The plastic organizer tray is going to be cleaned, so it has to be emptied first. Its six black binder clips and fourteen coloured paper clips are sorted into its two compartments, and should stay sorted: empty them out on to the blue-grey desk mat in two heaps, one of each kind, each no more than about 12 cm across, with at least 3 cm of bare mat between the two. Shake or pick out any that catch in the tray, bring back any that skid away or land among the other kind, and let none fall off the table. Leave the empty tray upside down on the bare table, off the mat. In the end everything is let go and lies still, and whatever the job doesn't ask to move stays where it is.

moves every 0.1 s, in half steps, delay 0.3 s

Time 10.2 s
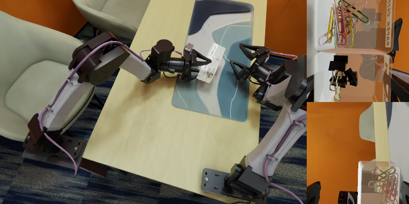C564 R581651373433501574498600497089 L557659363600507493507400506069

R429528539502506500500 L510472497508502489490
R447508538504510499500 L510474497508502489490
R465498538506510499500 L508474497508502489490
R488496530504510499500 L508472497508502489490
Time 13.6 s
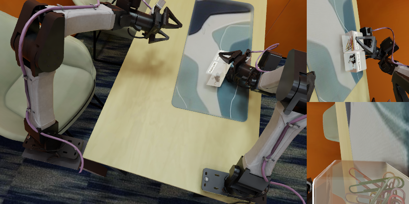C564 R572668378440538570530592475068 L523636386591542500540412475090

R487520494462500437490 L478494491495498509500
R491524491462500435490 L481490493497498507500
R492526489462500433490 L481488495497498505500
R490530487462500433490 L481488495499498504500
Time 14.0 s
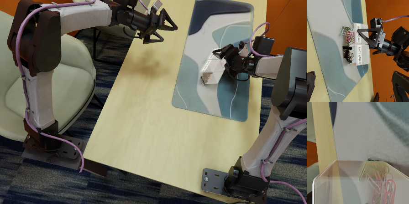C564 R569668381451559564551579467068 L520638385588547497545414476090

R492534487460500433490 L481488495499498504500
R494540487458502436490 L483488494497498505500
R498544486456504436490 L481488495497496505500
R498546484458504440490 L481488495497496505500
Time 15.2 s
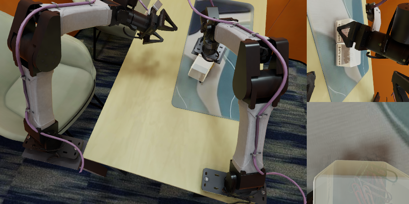C564 R561672386519593530587498451068 L519638385588548497546415476090

R475534417482504503490 L483488494497498505500
R482538434479504505490 L481488495497496505500
R493538453477502506490 L481488495497496505500
R502538471477502506490 L483490494497498505500
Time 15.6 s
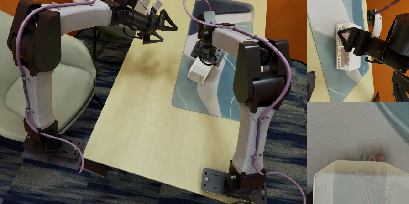C564 R560672383523591534587497450068 L519638385588548497546415476090

R505540481477502506490 L483490494497498505500
R505526481479502507490 L483488494497496505500
R500514476481500507490 L481488495497496505500
R497474470481500509490 L481490495497496505500
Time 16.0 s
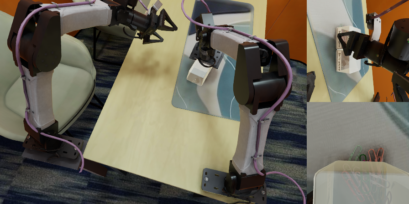C564 R559672381524592532586495450068 L519638385588548497546415476090

R495438464479500511490 L483488494497498505500
R480416434467502523490 L483488494497498505500
R469408404456504533490 L481488495497496505500
R467462386458504531490 L483490494497496505500
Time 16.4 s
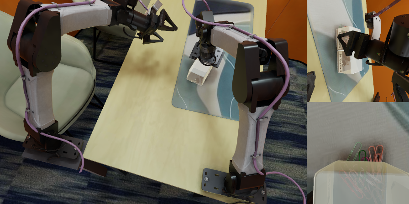C564 R559671380521594527587494450068 L519638385588548497546415476090

R470508381465506525490 L483490494497498505500
R480520410476506516490 L481490495497498505500
R490510447485506510490 L483488494497498505500
R493486483497504507490 L483490494497496505500
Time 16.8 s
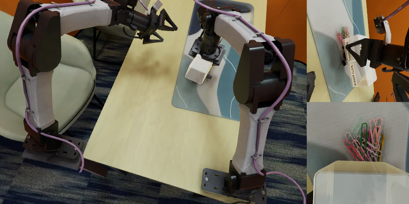C564 R554664371510599512588498452068 L519638385588548497546415476090

R497480490501504506490 L483490494497498505500
R497480490 L481490495497496505500
R499480490 L483488494497496505500
R500480488 L483490494497498505500
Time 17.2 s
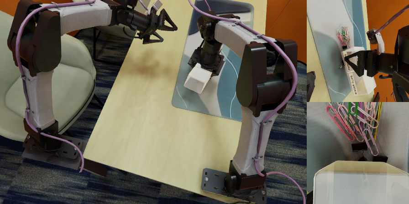C564 R553668364506600504587497451068 L519638385588548497546415476090

R500480488 L483490494497498505500
R500480488 L483488494497498505500
R500480488 L483488494497498505500
R502480488 L483488494497498505500
R500480488 L483490494
R502482488 L483490494497498505500
R502480488 L483488496
R500480488 L484486498
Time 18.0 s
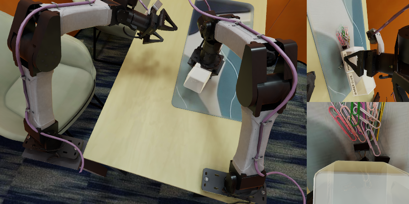C564 R552668364505600504587498451068 L519638385588548497546415476090

R502480488 L486486498
R502480488 L486486498
R507486493498502502490 L486486498
R512492498 L486486498
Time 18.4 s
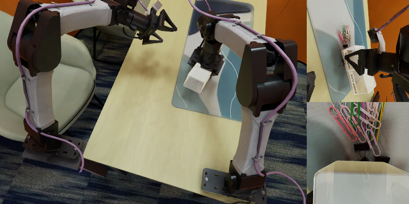C564 R552668364505600504587498451068 L519639384587549496547415477090

R514496502496500501490 L486486498
R517500506 L486486498
R515500506 L486486498
R514502498 L488486498
R509500495 L492492499
R507498495
R507498495 L500506498
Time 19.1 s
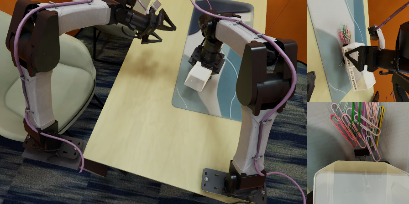C564 R553668366504600505587499451068 L518638384587549497547415477090

R507498495 L500506498
R507498495 L500506500
R505498495 L500506500
R503500493 L500506500
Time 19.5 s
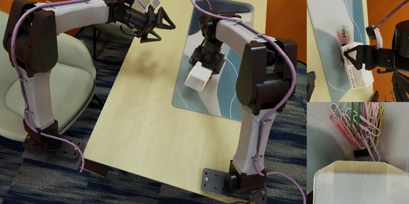C564 R554668366505600505587498451068 L517636384587549497547415477090

R501500492 L500506500
R501500492 L500506500
R501500494 L500504500
R501500494 L500504500
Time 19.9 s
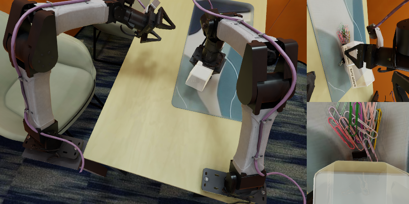C564 R554668366504600505587498451068 L517636384587549497547415477090

R501500494 L500504500
R499500494
R499500494
R499500494
R499500494
R501500494
R499500496
R499500496
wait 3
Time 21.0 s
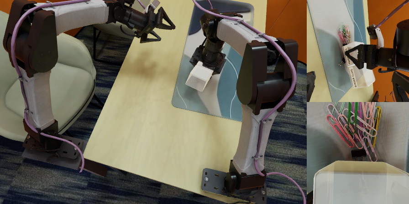C564 R554668366504600504587498451068 L517637384587550497548415477090

R503502493502500502490
R508504487506498501490
R510510484510498500490
R508504489516498502490
R506502499516498502490
R505508503512498500490
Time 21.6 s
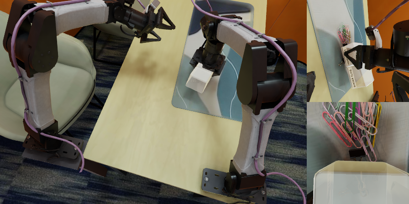C564 R555670364504600503587498451068 L517637384587550497548415477090

R505516503508500501490
R504524501
R504530501
R504536501
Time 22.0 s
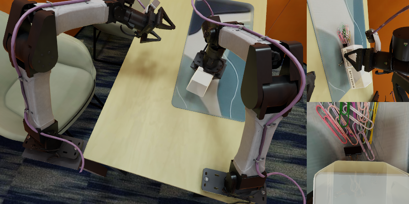C564 R555671363503600507588501452068 L517637384587550497548415477090

R504536501
R504536501
R501534496
R498530488
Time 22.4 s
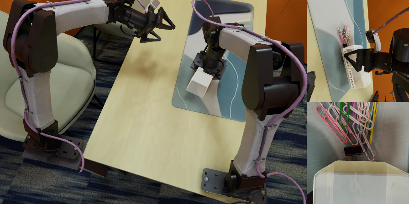C564 R555671363503600509588502452068 L517637384587550497548415477090

R493528481
R490526473
R482524460
R476522447494500499490
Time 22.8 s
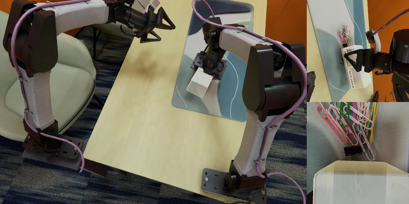C564 R555671362503599510588503452068 L517637384587550497548415477090

R466520436492500499490
R460516425490500500490
R463514427490502501490
R470508436492502501490
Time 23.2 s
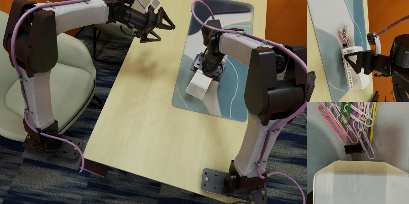C564 R554672361504599515588504452068 L517637384587550497548415477090

R477506445490504503490
R483506454488504504490
R488506461488504504490
R490506461488502504490
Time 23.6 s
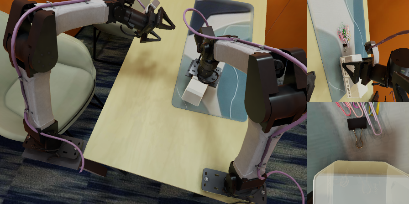C564 R550673355506599515588502453068 L517637384587550497548415477090

R488506461488502504490
R490506461488502504490
R488506461488502504490
R490506461488502504490
R490506461488502504490
R488506461488502504490
R490506461488502504490
R490506461488502504490
R488506461488502504490
R490494461488502504490
R490482461488502504490
R487450457488502504490
R485416456490502503490
R469394430502502500490
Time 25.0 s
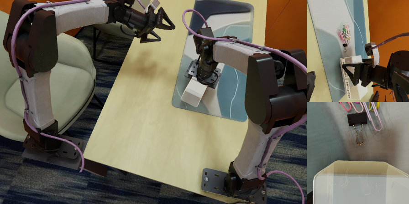C564 R550673355505599514588502452068 L517637384587550497548415477090

R453382406512502498490
R441416365525502490490
R442462343534504481490
R452512341537510474490
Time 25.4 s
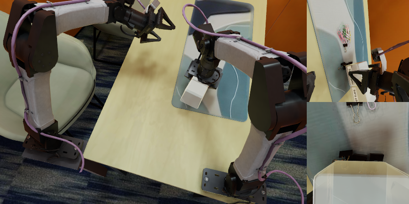C564 R546663348504599510588502453068 L517637384587550497548415477090

R455532365543514475490
R469544414542520486490
R480552446536522495490
R496546484529524502490
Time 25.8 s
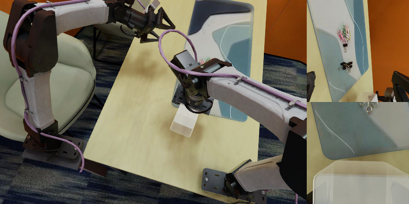C564 R534658319512597521592498461068 L517637384587550497548415477090

R499540506525520504490
R500538514519514503490
R500538512514510502490
R501534510512506500490
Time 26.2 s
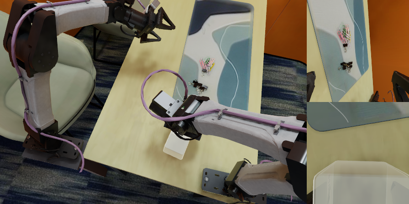C564 R530666307518594530591496458068 L517637384587550497548415477090

R501532508512504500490
R503520508512502500490
R503510508510502500490
R505502507510502500490
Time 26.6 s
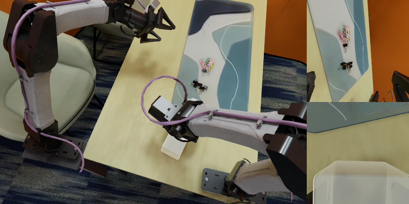C564 R530673308519593532588498453068 L517637384587550497548415477090

R507502503508502499490
R510502500508502497490
R510502500508502497490
R510502500508502497490
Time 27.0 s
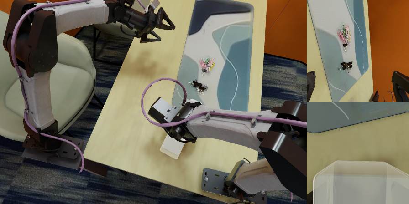C564 R529675309518593534588500453068 L517637384587550497548415477090

R510502500508502497490
R510502500508502497490
R510502500506502497490
R512502500506502497490
R510502499506502497490
R510502499506502497490
R510502499506502497522
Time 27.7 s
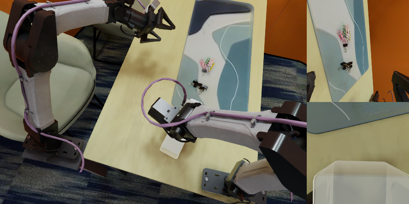C564 R529675309517592534588501453068 L517637384587550497548415477090

R510502499506502497522
R510502499506502497520
R506498501
R503496504
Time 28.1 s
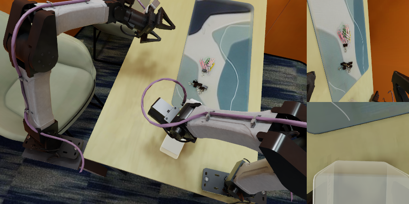C564 R529675309518592535588501453078 L517637384587550497548415477090

R501496504
R498486502
R500478500
R498448500
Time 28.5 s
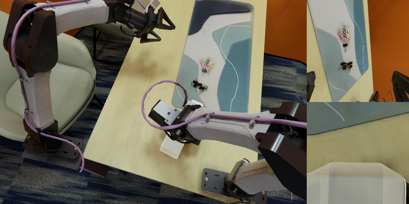C564 R531675309519591536588500453088 L517637384587550497548415477090

R496422503
R504394524496500503500
R518380542492498503500
R546404576474492504460
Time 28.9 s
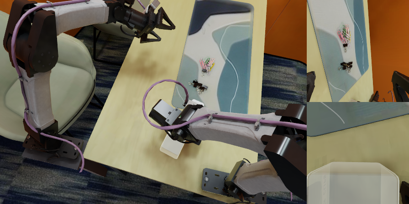C564 R531672309519591537588501452088 L517637384587550497548415477090

R561434596459484508460
R563474608449476512460
R551502610444466517478
R541522609446462520488
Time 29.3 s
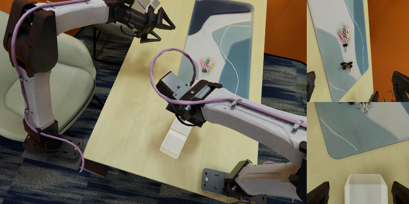C564 R534655320516592536585505448059 L517637384587550497548415477090

R535526612453464523500
R532532606463468522500
R531538600469472521500
R526544575476478518500
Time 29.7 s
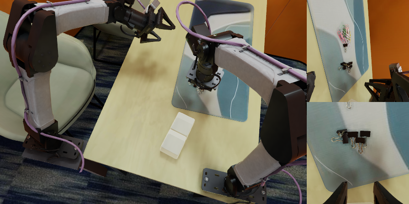C564 R546654340512598515586497449028 L517637384587550497548415477090

R519548558482482515500
R508538527488486512500
R498528514492490511500
R495514505495492509500
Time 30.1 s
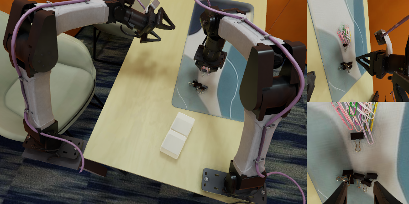C564 R554663362505600501591496458028 L517637384587550497548415477090

R495504507497494509500
R495502507499496508500
R495502507499498508500
R495502507499498508500
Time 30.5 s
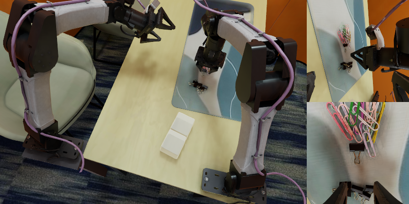C564 R555667364504600497592496462028 L517637384587550497548415477090

R495502505499498508500
R495502507499498508500
R495502505499498508500
R495502505499498508500
R495502505499498508500
R495502507499498508500
R495502505499498508500
R497502507499498508500
R497502507499498506500
R499502506499498506500
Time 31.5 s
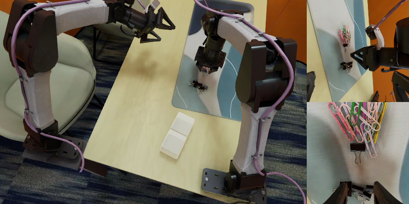C564 R555667364503600497592496462028 L517637384587550497548415477090

R499502506499498506500
R497502507499498506500
R497512509499498506494
R498524510499498506494
R498540512499498506500
R498552512499498506500
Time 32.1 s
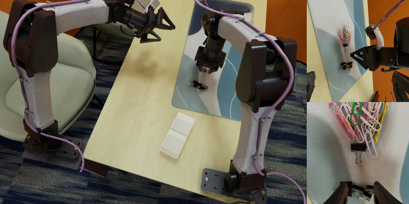C564 R554667364503600497593497462027 L517637384587550497548415477090

R497554507
R498552500
R498544500
R498538502
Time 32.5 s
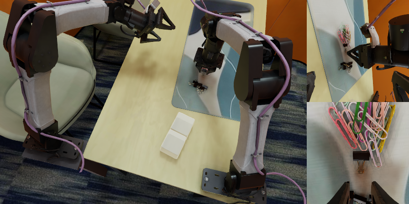C564 R554672365502600498593497462023 L517637384587550497548415477090

R498528500
R500522498
R499516496
R499516494497498505500
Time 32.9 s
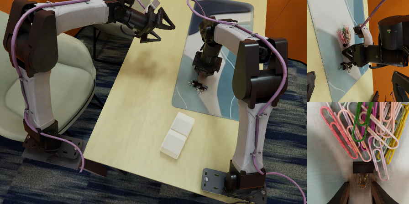C564 R554677366502600498593497463023 L517637384587550497548415477090

R499516492497498505500
R499516492497498505500
R499516492497498505500
R499516492497498505500
R499516492497498505500
R499516492497498505500
R499516494
R499516492
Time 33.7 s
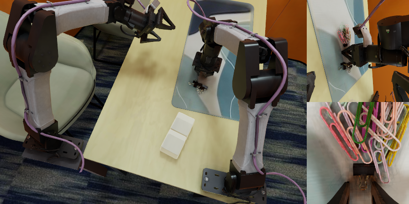C564 R554678366502600498593498463023 L517637384587550497548415477090

R499516492
R499516492
R499518492
R499522492
R499522492494500503495
R499522494494500503495
R501522492494500501494
R501522492494500501494
R503522491494500501494
